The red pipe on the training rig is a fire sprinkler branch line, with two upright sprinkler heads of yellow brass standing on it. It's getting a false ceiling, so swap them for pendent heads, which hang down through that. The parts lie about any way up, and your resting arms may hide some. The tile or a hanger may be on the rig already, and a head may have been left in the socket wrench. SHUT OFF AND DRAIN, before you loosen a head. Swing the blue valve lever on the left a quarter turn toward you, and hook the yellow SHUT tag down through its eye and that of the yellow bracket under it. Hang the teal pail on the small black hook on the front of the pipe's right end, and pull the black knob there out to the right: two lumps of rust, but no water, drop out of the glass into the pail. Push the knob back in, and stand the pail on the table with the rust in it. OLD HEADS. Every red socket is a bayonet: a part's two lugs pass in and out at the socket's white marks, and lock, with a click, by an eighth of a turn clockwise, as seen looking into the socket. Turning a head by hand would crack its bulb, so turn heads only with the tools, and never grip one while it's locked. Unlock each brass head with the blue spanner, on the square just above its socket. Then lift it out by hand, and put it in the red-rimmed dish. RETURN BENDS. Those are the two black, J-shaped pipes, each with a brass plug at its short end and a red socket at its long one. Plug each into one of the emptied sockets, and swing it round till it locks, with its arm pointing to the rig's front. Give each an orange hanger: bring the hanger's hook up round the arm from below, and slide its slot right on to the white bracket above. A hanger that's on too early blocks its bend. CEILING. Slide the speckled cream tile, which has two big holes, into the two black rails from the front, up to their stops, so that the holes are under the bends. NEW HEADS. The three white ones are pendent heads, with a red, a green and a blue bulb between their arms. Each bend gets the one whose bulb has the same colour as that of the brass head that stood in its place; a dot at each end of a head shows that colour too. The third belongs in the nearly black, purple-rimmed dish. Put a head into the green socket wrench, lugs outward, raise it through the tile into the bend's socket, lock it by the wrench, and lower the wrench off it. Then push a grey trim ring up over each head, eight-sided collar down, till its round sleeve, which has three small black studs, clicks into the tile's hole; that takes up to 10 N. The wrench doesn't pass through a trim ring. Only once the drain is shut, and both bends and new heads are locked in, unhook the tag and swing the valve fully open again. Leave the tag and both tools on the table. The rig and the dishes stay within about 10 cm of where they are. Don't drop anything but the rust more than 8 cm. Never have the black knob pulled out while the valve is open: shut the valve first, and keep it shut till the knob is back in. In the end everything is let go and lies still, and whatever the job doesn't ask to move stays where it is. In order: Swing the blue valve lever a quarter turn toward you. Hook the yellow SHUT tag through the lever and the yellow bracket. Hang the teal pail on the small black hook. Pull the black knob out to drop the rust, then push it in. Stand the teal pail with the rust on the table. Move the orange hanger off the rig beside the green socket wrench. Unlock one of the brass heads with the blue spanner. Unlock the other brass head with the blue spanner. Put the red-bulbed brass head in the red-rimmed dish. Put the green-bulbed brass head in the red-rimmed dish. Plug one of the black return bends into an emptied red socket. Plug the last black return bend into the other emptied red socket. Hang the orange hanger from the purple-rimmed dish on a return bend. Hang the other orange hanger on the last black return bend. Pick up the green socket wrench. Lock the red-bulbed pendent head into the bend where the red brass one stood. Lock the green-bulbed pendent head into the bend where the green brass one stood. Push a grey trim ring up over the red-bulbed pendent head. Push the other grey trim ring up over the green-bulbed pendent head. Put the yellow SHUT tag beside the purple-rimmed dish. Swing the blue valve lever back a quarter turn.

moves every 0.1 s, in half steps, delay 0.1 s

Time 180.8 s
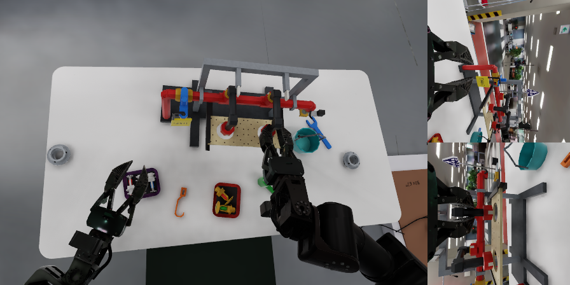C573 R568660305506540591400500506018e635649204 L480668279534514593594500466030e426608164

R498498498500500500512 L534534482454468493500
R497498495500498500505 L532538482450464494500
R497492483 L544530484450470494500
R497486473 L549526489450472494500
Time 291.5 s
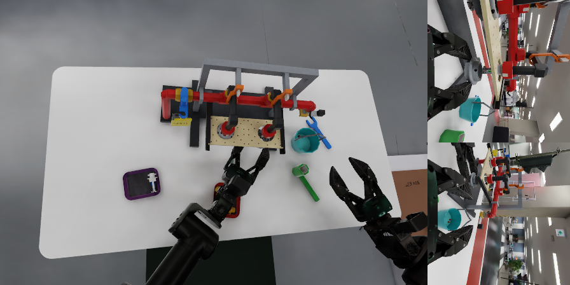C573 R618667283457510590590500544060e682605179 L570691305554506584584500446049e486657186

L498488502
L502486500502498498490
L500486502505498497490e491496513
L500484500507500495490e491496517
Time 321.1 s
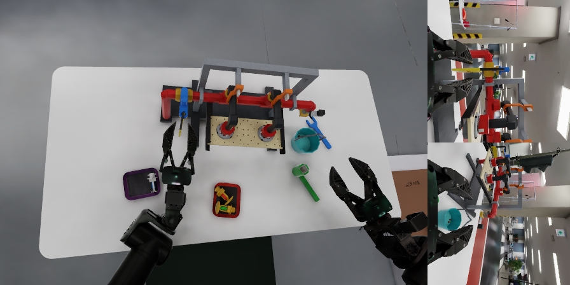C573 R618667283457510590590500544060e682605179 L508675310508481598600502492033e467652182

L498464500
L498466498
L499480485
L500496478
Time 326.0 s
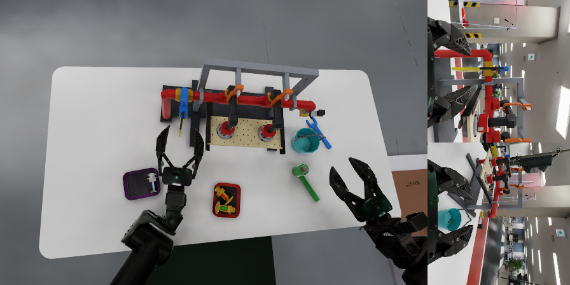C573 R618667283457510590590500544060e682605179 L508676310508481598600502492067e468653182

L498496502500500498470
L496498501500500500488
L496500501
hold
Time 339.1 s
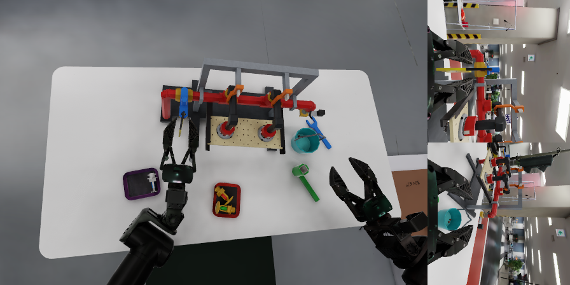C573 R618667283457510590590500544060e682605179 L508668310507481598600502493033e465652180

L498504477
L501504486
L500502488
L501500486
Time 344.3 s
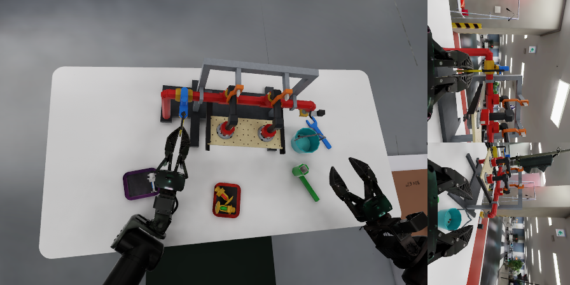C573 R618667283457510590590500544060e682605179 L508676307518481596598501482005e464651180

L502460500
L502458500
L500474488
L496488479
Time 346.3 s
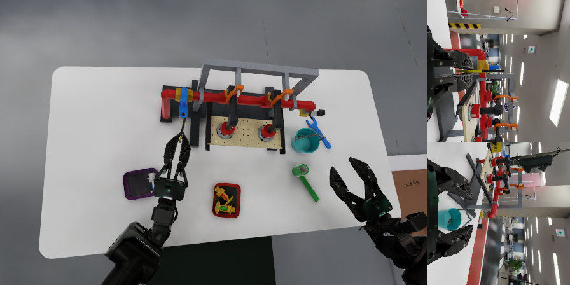C573 R618667283457510590590500544060e682605179 L508669300518481596598501481005e456647174

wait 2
L499504475496504520496
L499508451491508537496
L491520449489512547496
L490528457488514551496
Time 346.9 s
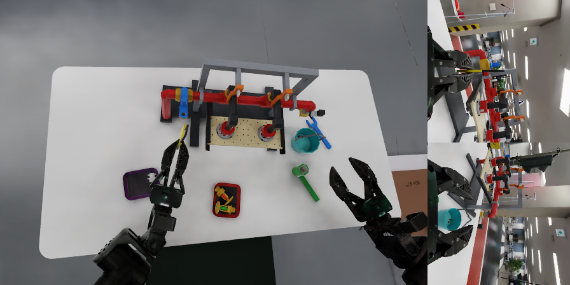C573 R618667283457510590590500544060e682605179 L507671294525488596596518478005e448641172

L476542475488514553496
L474548487488514553496
L469556494487512555496
L468552498487514555496
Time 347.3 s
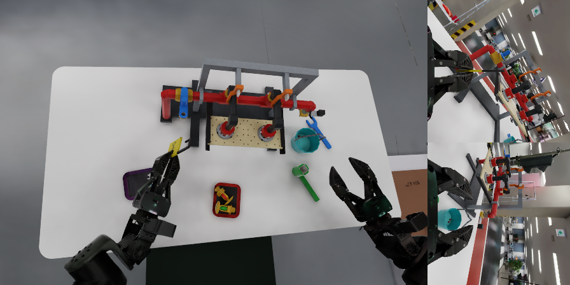C573 R618667283457510590590500544060e682605179 L502680290535509593579551466005e436629171

L466552498487514555496
L464550499489512555496
L467550504489512555496
L470548508487512555496
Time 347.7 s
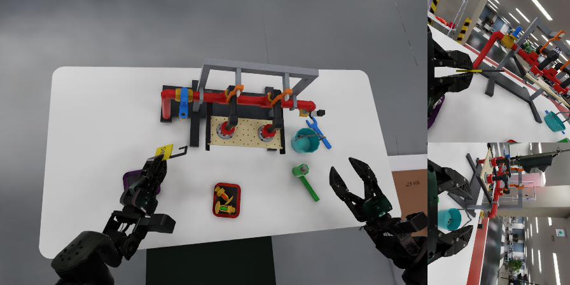C573 R618667283457510590590500544060e682605179 L494692289535532588548574453005e431621174

L475536526488512551496
L482526539491512549496
L490518551495508538496
L500520551495506527496
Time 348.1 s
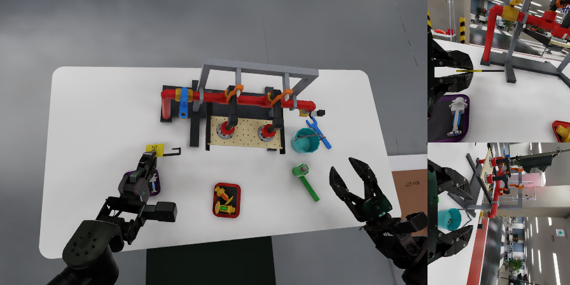C573 R618667283457510590590500544060e682605179 L489700294527552581513582444005e432622179

L497528538496504520496
L497528524498502510496
L496528509
L499522504e513518498
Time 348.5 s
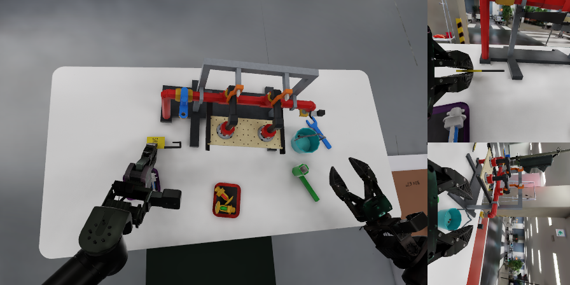C573 R618667283457510590590500544060e682605179 L489705301522556580502581442005e436626184

L500512500e509514496
L498508498
hold
hold
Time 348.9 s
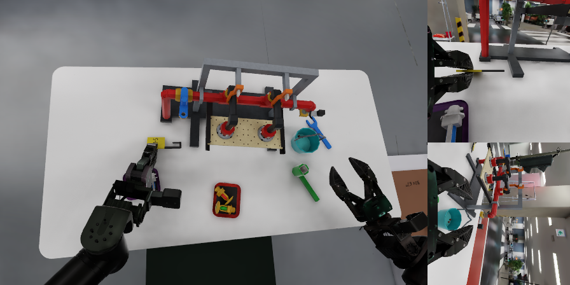C573 R618667283457510590590500544060e682605179 L489707301522556579502581442005e437628184

hold
L500502500500500500514
L500502500500500500512
L500502500500500500509
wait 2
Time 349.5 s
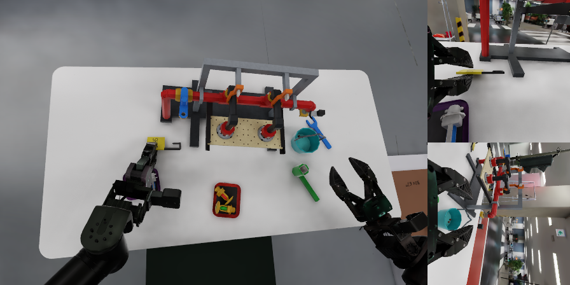C573 R618667283457510590590500544060e682605179 L489707301522557579502581442015e437628184

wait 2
L498498498
L499496496
L495488483
L491478472
L488466469501494494500
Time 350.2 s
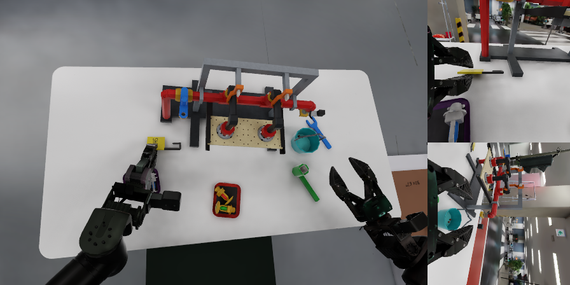C573 R618667283457510590590500544060e682605179 L488706299523556580501581442015e436627182

L489454471502490488500
L494442487505484476500
L495434503506480467500
L497426524510472459500
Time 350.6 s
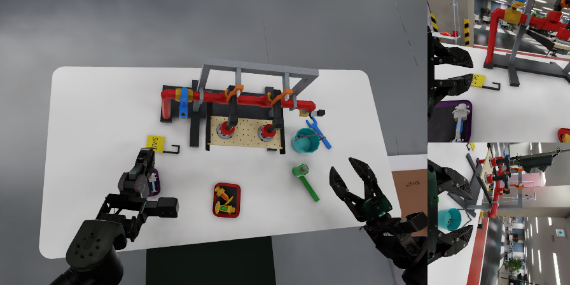C573 R618667283457510590590500544060e682605179 L486696295522551583518581445015e432622178

L499422538511468453500
L504420542512466449500
L502418543514466450500
L505422538508470449500
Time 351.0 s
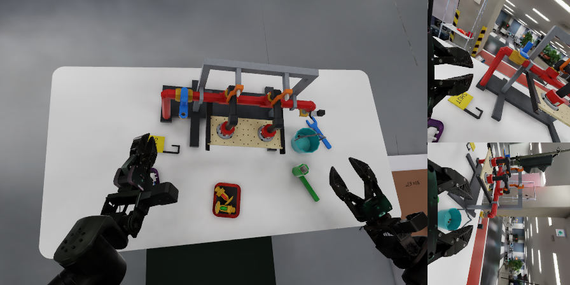C573 R618667283457510590590500544060e682605179 L486680302516537591557572460015e433623176

L504424533504476448500
L501424527496484446500
L501430516489490443500e509514485
L506432511486496446505e508512491
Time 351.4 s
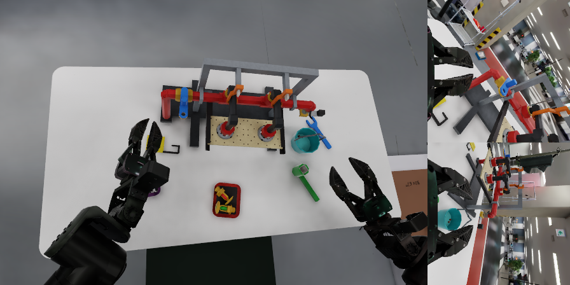C573 R618667283457510590590500544060e682605179 L487667308516534593586541470015e436628174

L513440507480498447505
L535446511479492463500
L556446517480486476500
L582452518482486486500
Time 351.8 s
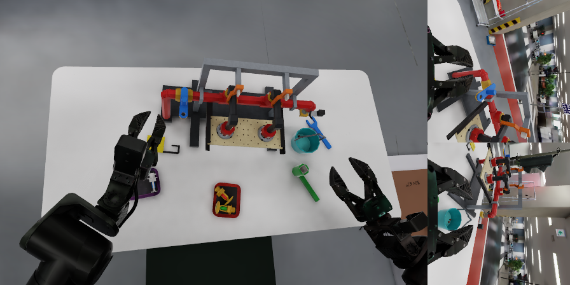C573 R618667283457510590590500544060e682605179 L492658309522543588596506473019e440632178

L584462520484484497500
L574468516488490500500
L554476515492494500500
L523488508
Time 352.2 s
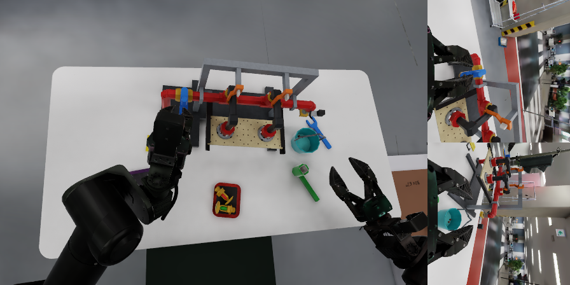C573 R618667283457510590590500544060e682605179 L505653312514553584599500484019e452640194

L514494503
hold
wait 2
L503506507
L503512515
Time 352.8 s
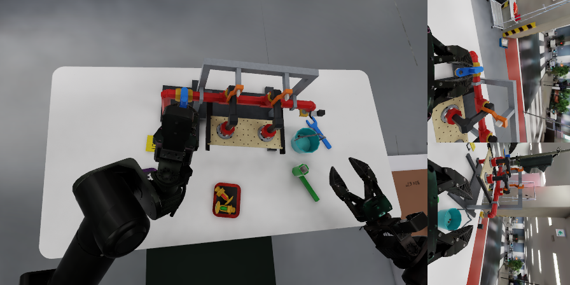C573 R618667283457510590590500544060e682605179 L508652313513553583599500484019e456641198

L504514519500502498500
L504512519
L502512519
L504510519
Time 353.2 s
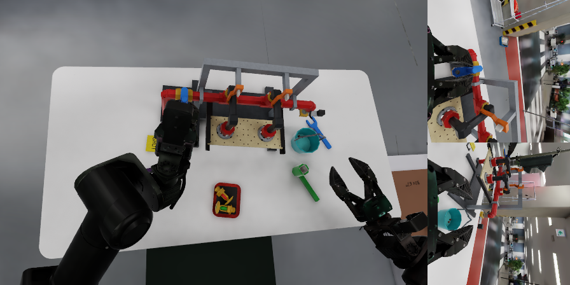C573 R618667283457510590590500544060e682605179 L508655316514553583599500483019e455641199

L495506513502516500500
L484502507502530500500
L473500505500532502500
L475500505500530502500
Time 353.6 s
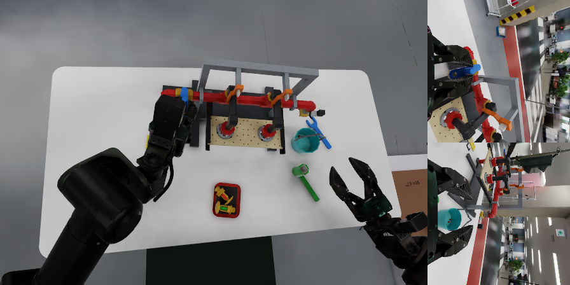C573 R618667283457510590590500544060e682605179 L508656318528553580595499468020e450636199

L474498509502530502500
L473498511501530504500
L473500515501530504500
L474498517502530502500
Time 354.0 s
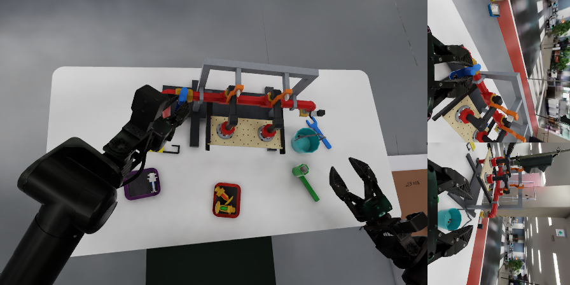C573 R618667283457510590590500544060e682605179 L507656318548553570583498445020e441626199

L472500519502528502500
L474498519504530503500
L478498520502530502500
L480498521502530502500
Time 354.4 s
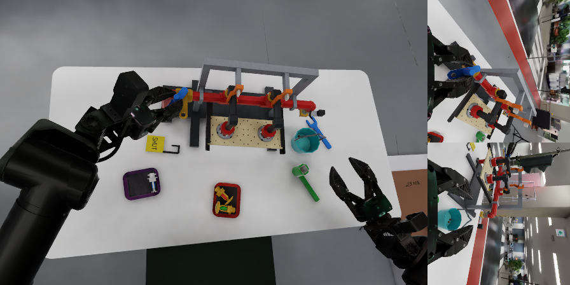C573 R618667283457510590590500544060e682605179 L504656320564552556567499425021e439620203

L486498522502530502500
L490498522502530502500
L492496523502530500500
L492496523502530500500
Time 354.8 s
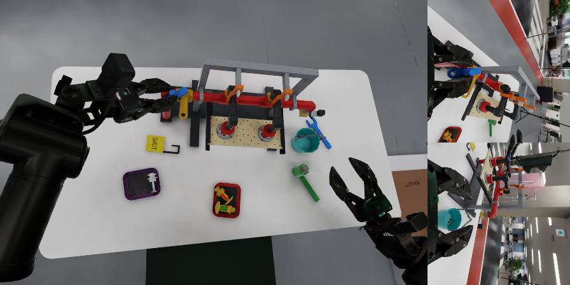C573 R618667283457510590590500544060e682605179 L502656323575553539546499411021e443617212

L493498517502516500500
L494496519500516500500
L499498514500528500500
L499496516502518500500
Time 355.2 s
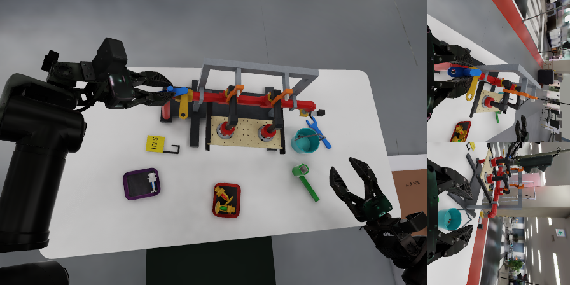C573 R618667283457510590590500544060e682605179 L502656325581553524529499404021e450615222

L497496518
L498496512
L498496508
L499496504
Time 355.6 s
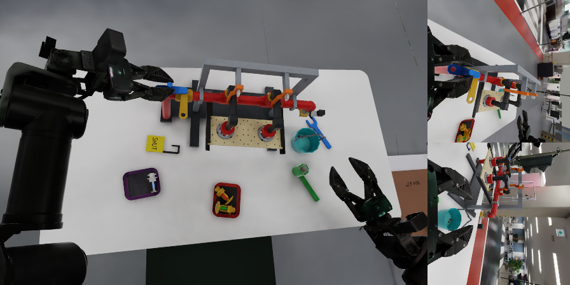C573 R618667283457510590590500544060e682605179 L502656327582553521524500403021e456613228

hold
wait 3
L487490493500498500507
L474482487500498500507
L456488477503490496508
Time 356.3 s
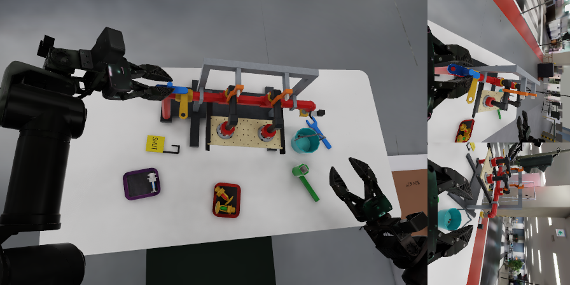C573 R618667283457510590590500544060e682605179 L500655327582553521525501403023e454613226

L449498470503484494505
L439522456506474491500
L440532452511464486500
L444556432511458484500
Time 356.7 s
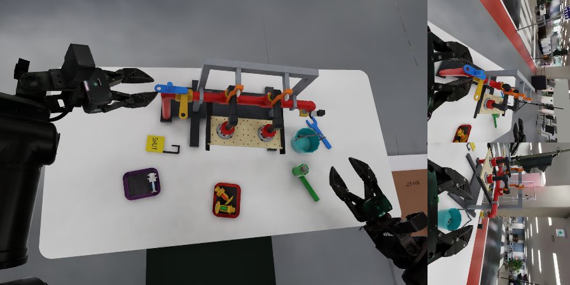C573 R618667283457510590590500544060e682605179 L489653323580545539541505409029e442616211

L456560422514454482500
L474562401510456481500
L489558388508458481500
L506550375507460483500
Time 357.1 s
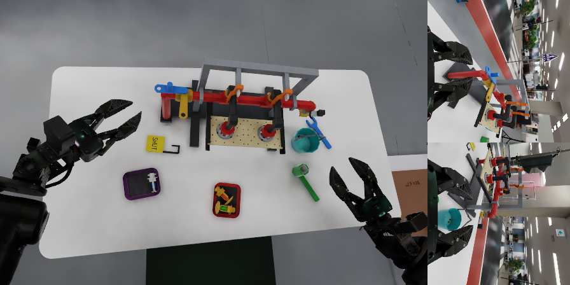C573 R618667283457510590590500544060e682605179 L479660310565527571572508431030e430617183

L518544365507462483500
L524540374505470483500
L524538388503474486500e505498444
L517524424502480490500
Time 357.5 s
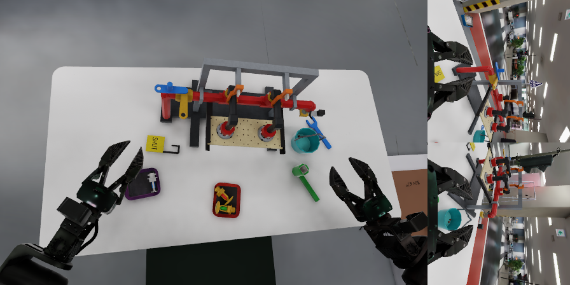C573 R618667283457510590590500544060e682605179 L479665288544513589589504455030e426610166

L512516447502486490500
L507506475501494496500
L506506489
L505502497
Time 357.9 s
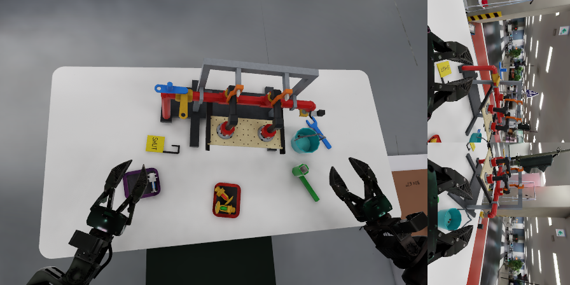C573 R618667283457510590590500544060e682605179 L481667279537510592593500463030e428611160

L503502496
L503500496
L503500496
L502500498
hold
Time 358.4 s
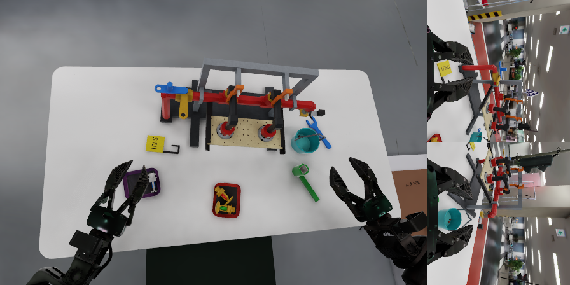C573 R618667283457510590590500544060e682605179 L481667279537510592593500463030e427611160

hold
hold
hold
hold
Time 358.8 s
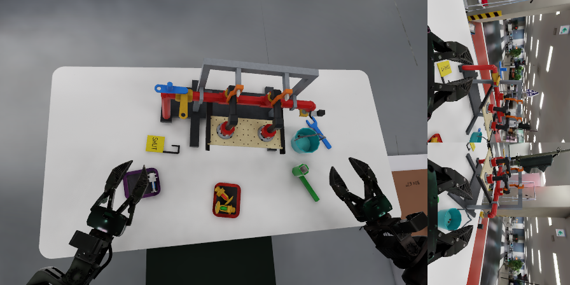C573 R618667283457510590590500544060e682605179 L481667279537510592593500463030e427611160

hold
hold
hold
hold
